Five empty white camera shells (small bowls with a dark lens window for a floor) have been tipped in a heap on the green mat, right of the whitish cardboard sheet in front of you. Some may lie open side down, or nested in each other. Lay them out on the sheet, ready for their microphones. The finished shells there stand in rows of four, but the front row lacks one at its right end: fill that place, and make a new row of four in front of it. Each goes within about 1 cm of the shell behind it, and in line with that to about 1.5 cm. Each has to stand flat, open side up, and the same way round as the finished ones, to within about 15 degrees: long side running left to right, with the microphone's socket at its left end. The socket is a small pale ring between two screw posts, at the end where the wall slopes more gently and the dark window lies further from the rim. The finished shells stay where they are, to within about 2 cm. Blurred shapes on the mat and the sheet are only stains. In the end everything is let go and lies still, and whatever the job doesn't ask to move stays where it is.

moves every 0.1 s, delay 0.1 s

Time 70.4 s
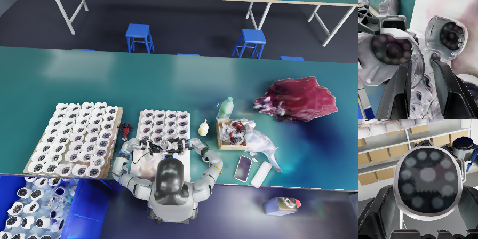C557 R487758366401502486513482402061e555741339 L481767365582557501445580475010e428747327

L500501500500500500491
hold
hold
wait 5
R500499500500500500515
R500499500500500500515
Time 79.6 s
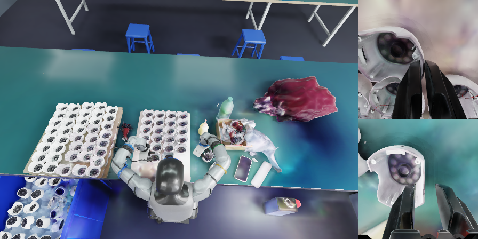C557 R547785373509599491424512564022e562724337 L459786364514599495401514507004e430734333

hold
hold
hold
R500505499500498500500 L501503502501498493497
R501509498500497499500 L502506505503495486497
R502514499501497499500 L502505504502496488497
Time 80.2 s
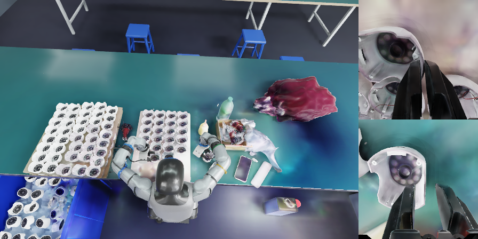C557 R547787372508599490423513563022e562725337 L459788364521598496402521504004e430734333

R503516500 L501502503502498494497
R502513500 L501500503
R502510501 L502500501501500498514
R503508502 L502500501500500498510
R502507501 L502493500500500498506
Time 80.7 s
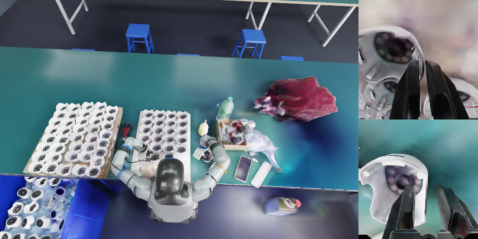C557 R547792372509599491422513562022e561727337 L458789365524597498403524503014e429736331

R503505502 L504486500
R502503501501500499478 L504481499
R502502501501500499478 L504481498
R502501501501500499491 L505486498
L505486498499501497500
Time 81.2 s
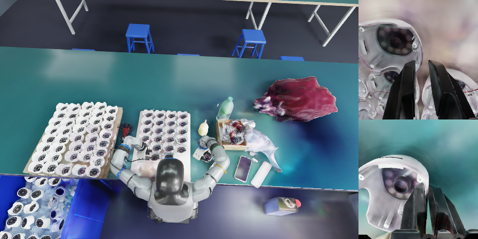C557 R547793372509599491422513562004e561728337 L458784366523597499403523502014e429734331

L504484498
L504487498
R501495501 L504492498
R501491501 L504496499
R501480501 L503478500
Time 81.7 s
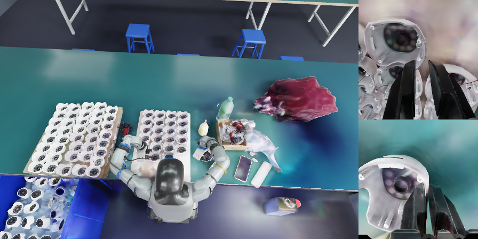C557 R548793372509599491422513562004e562727337 L458781365524597498403524503014e429730331

R500470501 L504460499
R497461501 L505442498500500497500
R496457500 L504438495498500497500
R496471499 L504459494496500496500
R497486499 L503484494496500496500
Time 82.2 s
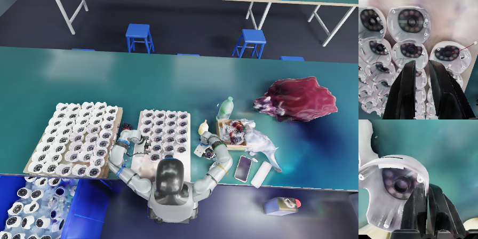C557 R549778372511599492423513562004e563721335 L458759366523597501403523503014e430721331

R497496500 L503499496497500497500
R497496501 L504498499499501497500
R497496501 L504498499499501497500
R497496501 L504498499499501497500
R498497501 L503498499
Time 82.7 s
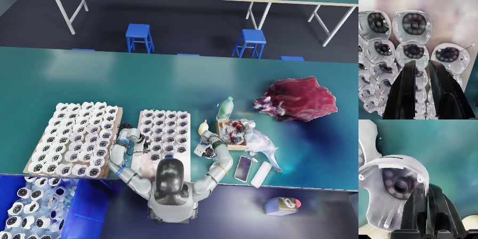C557 R548778372510599492423513562004e563720335 L458759365524597498403524502014e431720331

R499498501 L502499500
hold
hold
hold
hold
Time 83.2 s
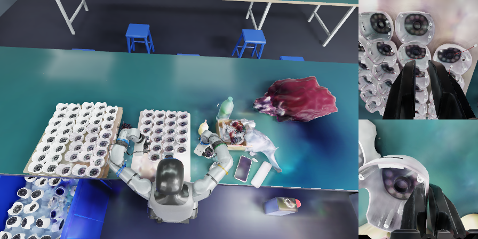C557 R548777372510599492422513562004e563720335 L459759365525597497403525503014e431720331

R496499498500492500497
R491498495499484500497
R488498493499478500497
R487499493500476499497
R486499493500476500497
R486499493500476500497
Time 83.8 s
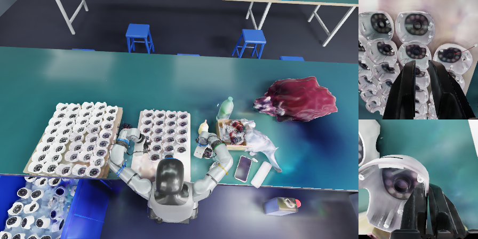C557 R544776369511599493410513542004e563719335 L459759365525597498403525503014e431720331

R486499493500475500497
R486500493500475499497
R486500493500475499497
R486499493500476499497e493494504
R486499493500476500497e493494504
